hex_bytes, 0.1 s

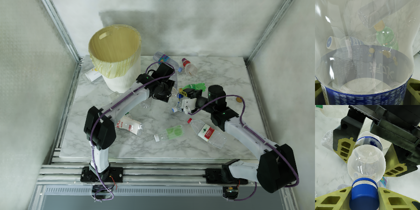R 125 740 450, -75 35 55, 5 -81 59, 27. L 69 769 491, 40 84 37, 33 -51 79, 53. Camera 953, 1 88 48, 100 -1 0

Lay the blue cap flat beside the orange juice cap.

7CE7FC72B81B7BF86DFFF8088127EA7F18007F8DD6
